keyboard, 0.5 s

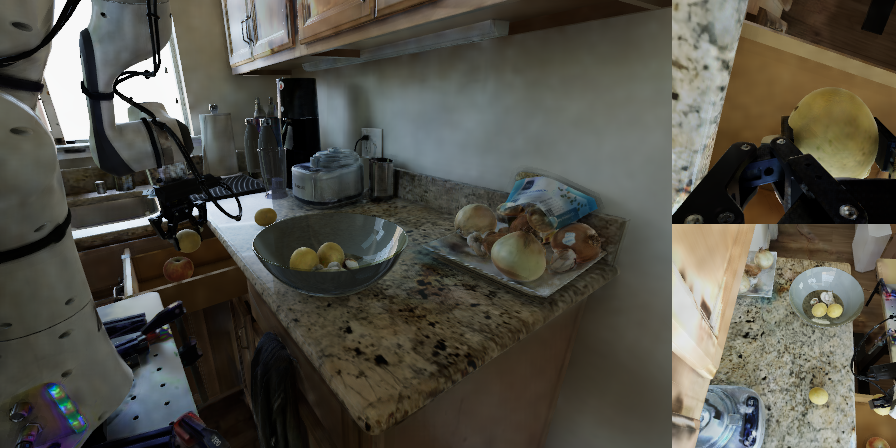R -402 343 786, 8 100 4, -65 8 -76, 57. Camera 348, -1 36 93, 100 3 0

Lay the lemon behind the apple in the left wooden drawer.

> a5 f91 s2 x40
